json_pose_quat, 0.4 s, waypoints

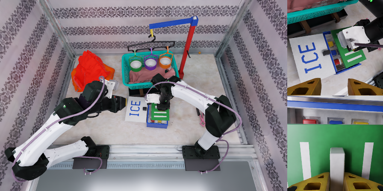R 235 -88 115, 1 13 -99, 100 -5 0, 12. L 176 107 305, 49 -58 -65, -40 -81 42, 26. Camera -164 -4 945, 50 2 -87, 0 -100 -2
{"right": {"position": [0.235, -0.088, 0.115], "rotation": [0.046, -0.722, -0.689, -0.049], "gripper": 0.012}, "left": {"position": [0.176, 0.107, 0.305], "rotation": [0.277, 0.900, -0.127, 0.311], "gripper": 0.026}}

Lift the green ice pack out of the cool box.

{"right": {"position": [0.227, -0.218, 0.126], "rotation": [0.039, -0.731, -0.676, -0.088], "gripper": 0.000}}
